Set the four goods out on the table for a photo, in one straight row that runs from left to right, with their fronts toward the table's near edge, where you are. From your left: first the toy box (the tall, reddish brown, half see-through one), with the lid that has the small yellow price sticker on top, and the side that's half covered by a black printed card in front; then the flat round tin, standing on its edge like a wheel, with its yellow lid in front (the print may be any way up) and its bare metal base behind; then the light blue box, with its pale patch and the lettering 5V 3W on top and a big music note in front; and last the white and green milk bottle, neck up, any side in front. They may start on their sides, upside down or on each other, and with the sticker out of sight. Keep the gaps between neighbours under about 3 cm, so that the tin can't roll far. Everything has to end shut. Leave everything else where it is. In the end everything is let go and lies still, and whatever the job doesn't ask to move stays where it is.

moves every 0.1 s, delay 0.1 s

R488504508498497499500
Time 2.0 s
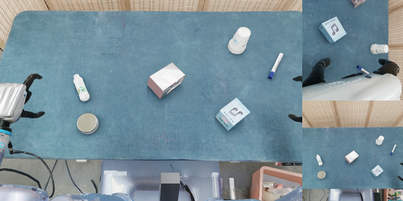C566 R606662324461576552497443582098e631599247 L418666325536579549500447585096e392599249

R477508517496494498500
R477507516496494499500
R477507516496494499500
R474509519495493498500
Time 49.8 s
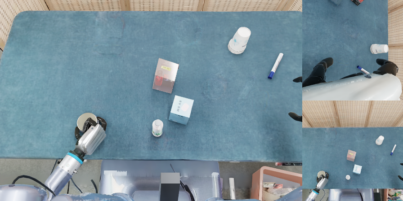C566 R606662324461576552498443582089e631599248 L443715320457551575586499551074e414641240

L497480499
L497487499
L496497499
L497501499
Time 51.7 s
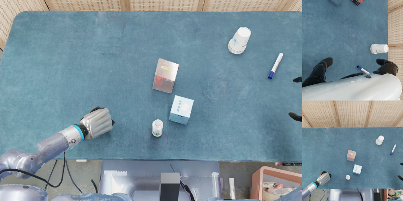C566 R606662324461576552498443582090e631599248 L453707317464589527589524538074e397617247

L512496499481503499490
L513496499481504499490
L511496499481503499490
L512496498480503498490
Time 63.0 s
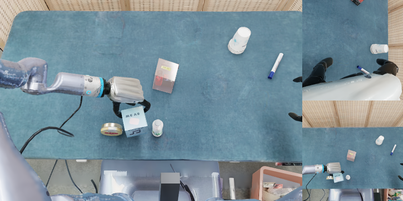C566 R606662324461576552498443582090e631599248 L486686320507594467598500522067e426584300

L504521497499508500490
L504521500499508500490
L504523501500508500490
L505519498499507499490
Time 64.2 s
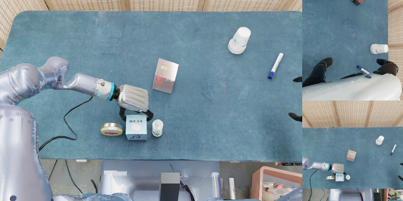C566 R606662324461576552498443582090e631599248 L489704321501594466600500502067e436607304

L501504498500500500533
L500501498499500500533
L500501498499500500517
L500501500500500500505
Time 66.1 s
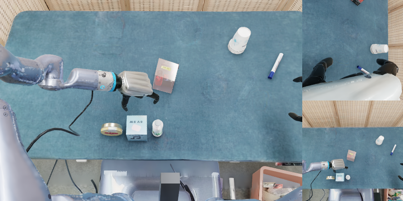C566 R606662324461576552498443582090e631599248 L493689331505596474595504531088e429587303

L512489525504479503500
L513491523503481502500
L509496511498485500500
L512498513498483500500e533485514
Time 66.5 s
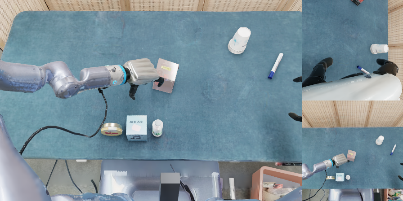C566 R606662324461576552498443582090e631599248 L497685341505598483583505555089e427585301

L517497520502481501500
L520495527505479502500
L519497527504479503500
L519499525504480503500
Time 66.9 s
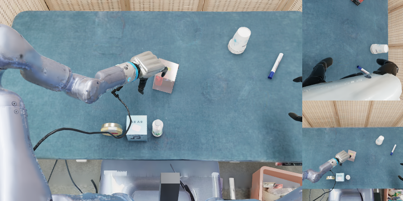C566 R606662324461576552498443582091e631599248 L503685350506599488565505576089e445581306

L519500524505480503500
L512500514503488501500
L511501512503490501500
L509501515503488502500
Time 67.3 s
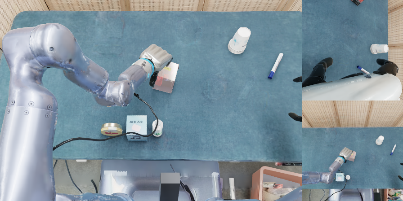C566 R606662324461576552498443582091e631599248 L507685358505600494548503588089e463581307

L513499514503489502500
L508500508502494501500
L507499507502495501500
L506499507501494501500
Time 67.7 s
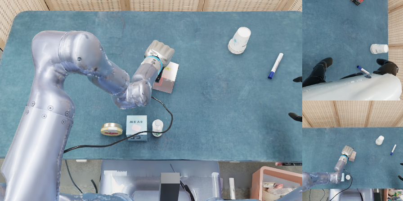C566 R606662324461576552498443582091e631599248 L510685362503600498537501593089e472583306

L508497508502494500500
L507498506502495500500
L506499506501495501500
L506499506501495501500
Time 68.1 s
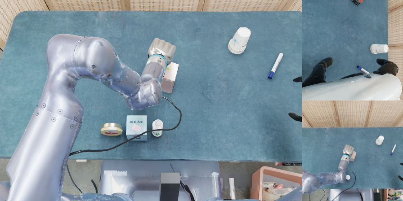C566 R606662324461576552498443582091e631599248 L512685365502600500531500595089e476584305

L507499506501495500500
L505499503
L503498501
hold
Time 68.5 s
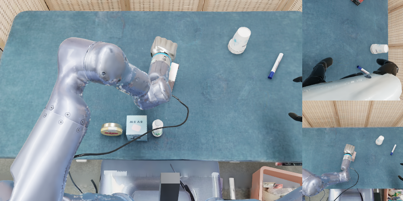C566 R606662324461576552498443582091e631599248 L514685366501600501525499597089e480586304

L501499500
L501499501
L501499501
L501499500
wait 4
L501511500
L501523500
L499528498
L497524498
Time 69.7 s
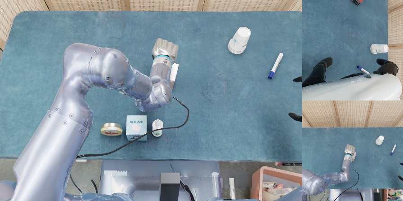C566 R606662324461576552498443582091e631599248 L515691367501600501526498597089e481590304

L498516499
L498511499
L499506500500500500460
L499503500500500500460
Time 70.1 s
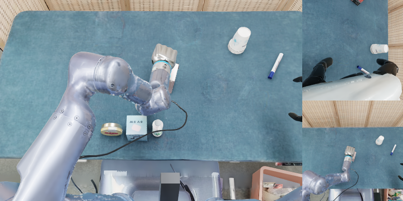C566 R606662324461576552498443582091e631599248 L515695367501600501526498597083e481595304

L498502500500500500479
L498502500500500500488
L498502500500500501488
L498501500500500501488
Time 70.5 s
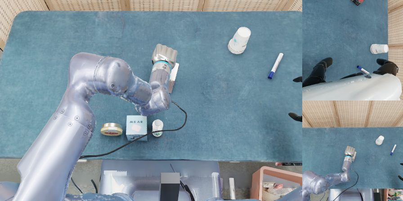C566 R606662324461576552498443582091e631599248 L515695367501600502526498596068e481595304

L498496499
L499490499
L500482501
L502474503
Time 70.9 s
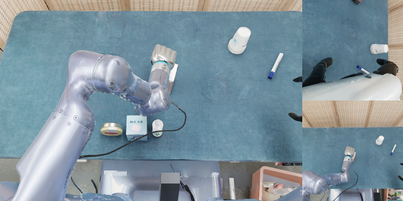C566 R606662324461576552498443582091e631599248 L514693365500600500526500596069e481593304

L502481504
L502491503
L501497502
L501497502
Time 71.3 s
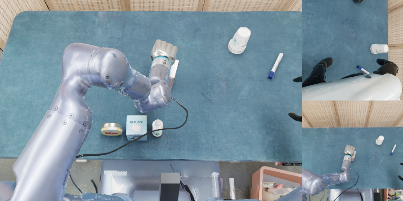C566 R606662324461576552498443582091e631599248 L514689366501600501526499597069e480589304

L501497502
L501498501
L501498501
L501498501
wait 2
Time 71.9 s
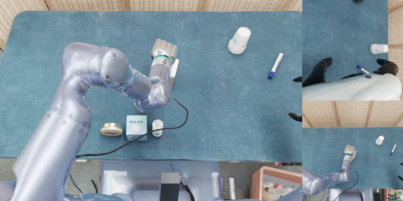C566 R606662324461576552498443582091e631599248 L514688366501600501526498596069e479588304

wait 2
L486501495500505500490
L472503489500510500490
L463504489500511501490
L465501491500512501490
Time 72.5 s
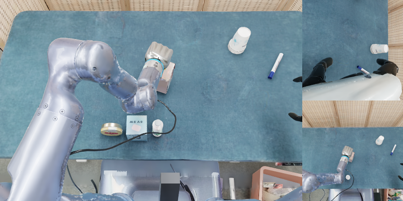C566 R606662324461576552498443582091e631599248 L508689363501600501535499594069e473587306

L465500491500512500490
L461502490500512500490
L473502494500508501490
L474501494500508501490
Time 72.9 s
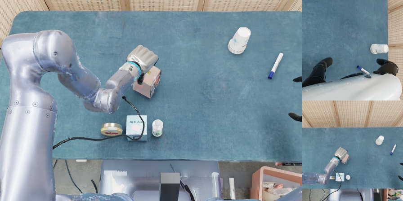C566 R606662324461576552498443582091e631599248 L495689359501600501550499587069e456585308

L471500490500511500490
L459503488500512501490
L473502492500508501490
L474501492500509501490
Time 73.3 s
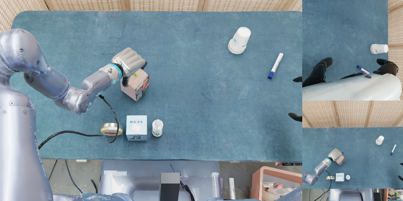C566 R606662324461576552498443582091e631599248 L484689356501600501562499579069e442585307

L470499490500511500490
L458501488500512501490
L473502491500508501490
L474500490500509502490
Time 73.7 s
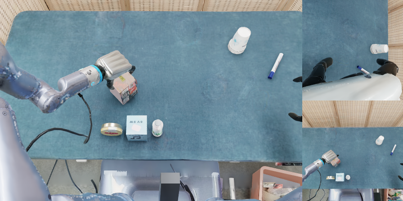C566 R606662324461576552498443582091e631599248 L471689352501600501573498568069e430584302

L471498487499511500490
L460499486501513502490
L474500489501509502490
L478499487500509501490
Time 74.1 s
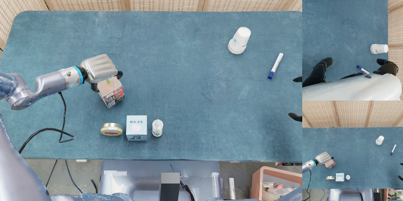C566 R606662324461576552498443582091e631599248 L462688347501600500582499558069e424584299

L474496484499511500490
L464497481500513501490
L477498486500509501490
L481498483500508500490
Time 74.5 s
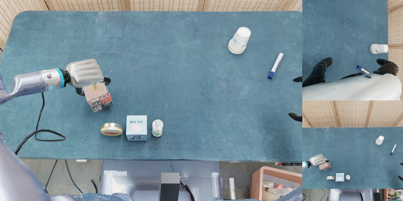C566 R606662324461576552498443582091e631599248 L450687341500600500590500544069e419585296

L478496478500511499490
L470497473499512500490
L482499481499508500490
L489501477499508500490
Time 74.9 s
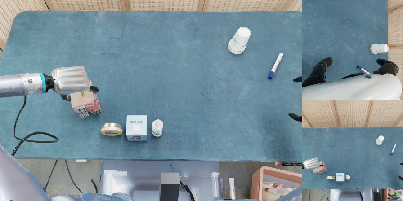C566 R606662324461576552498443582091e631599248 L442685333500600500595500531069e416587294

L489501470499511500490
L485502463499513500490
L491502477499508500490
L502509481499506500490
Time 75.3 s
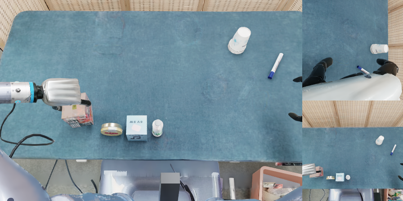C566 R606662324461576552498443582091e631599248 L438685324500600500599500517069e414589292

L508513483500508500490
L508514480498508500490
L506511485499506500490
L504509488499505500490
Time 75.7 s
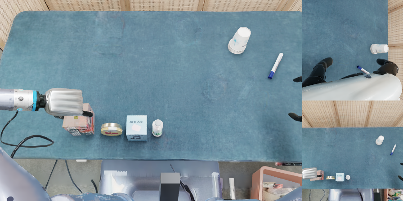C566 R606662324461576552498443582091e631599248 L441689317500600500600500506069e414592293

L503508490499503499490
L502508494
L501508496500501500490
L501509498
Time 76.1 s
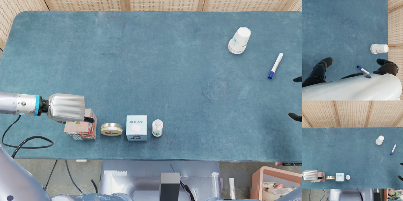C566 R606662324461576552498443582091e631599248 L442691315500600500600500502069e414595293

L501509498
L501509498
L501507499
L500504500499500500534
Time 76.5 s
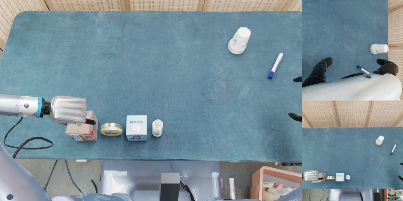C566 R606662324461576552498443582091e631599248 L442694314500600500600500502069e414597293

L500502500499500500534
L500501499500500500518
L500502498500500500505
L500502499
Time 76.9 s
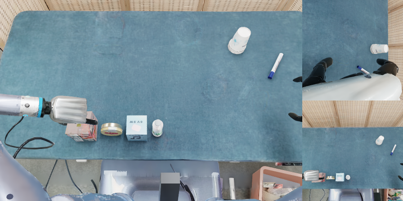C566 R606662324461576552498443582091e631599248 L442694314500600500600500501088e414597293

hold
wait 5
L500484500500499499500
L500468500500497499500
L497469503502491496500
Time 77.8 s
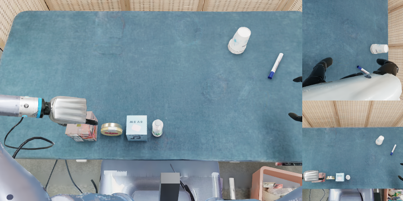C566 R606662324461576552498443582091e631599248 L442691313501600499600499503088e413595292

L495479504502486493500
L493485502502482491500
L493485504502482491500
L491487504502482491500
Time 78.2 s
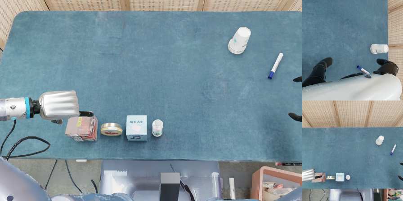C566 R606662324461576552498443582091e631599248 L440682315512599503596488525088e408590287

L490488505502482491500
L489489505502482491500
L488489506503482491500
L488489506503482491500
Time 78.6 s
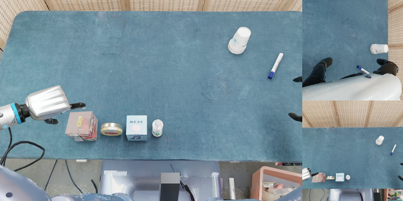C566 R606662324461576552498443582091e631599248 L436678317522597510584475548088e403591280

L488490506502482491500
L488490506502483492500
L487491506502483492500
L492494504502489495500
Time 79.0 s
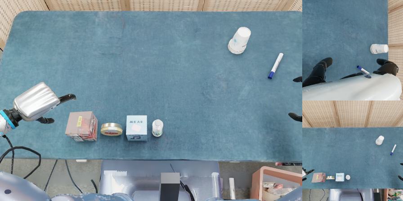C566 R606662324461576552498443582091e631599248 L431675319530593519567465565088e399593275

L493495503502490495500
L494494504501490494500
L493495504501489494500
L496496503501494497500
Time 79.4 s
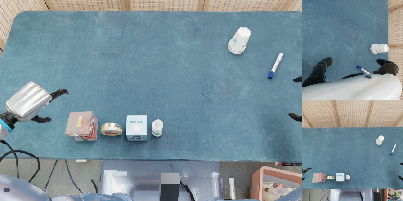C566 R606662324461576552498443582091e631599248 L428673320533591525554460574088e398595271

L497497501501495497500
L496496503501493496500
L495495503501491496500
L494495503502491496500
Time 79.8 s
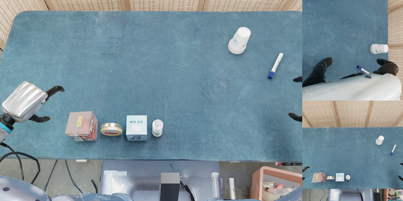C566 R606662324461576552498443582091e631599248 L427672321535589528547457577088e397595269

L496496502501494497500
L498498501
hold
hold
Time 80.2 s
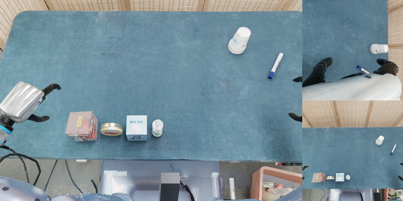C566 R606662324461576552498443582091e631599248 L426671321536588531540455580088e397596268

hold
hold
hold
hold
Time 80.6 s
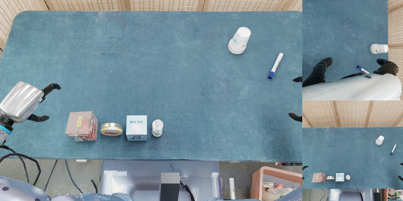C566 R606662324461576552498443582091e631599248 L425671322536588532540455580088e396596268

hold
hold
hold
hold
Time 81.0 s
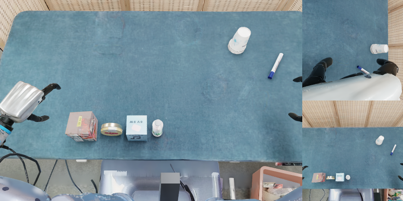C566 R606662324461576552498443582091e631599248 L425671322536588532540455580088e396596268

hold
hold
hold
hold
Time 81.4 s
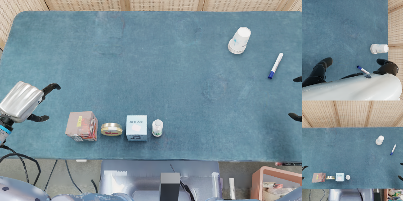C566 R606662324461576552498443582091e631599248 L425671322536588532540455580089e396596268

done
